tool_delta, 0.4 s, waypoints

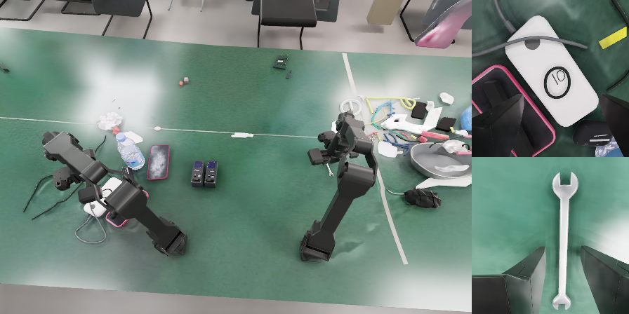R 383 908 490, 1 100 0, 98 -1 20, 28. L -478 809 346, -13 99 -5, -39 0 92, 63. Camera 921, 1 87 49, 100 -1 0

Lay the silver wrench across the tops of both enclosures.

R500500500500500500495 L500500500500500500499
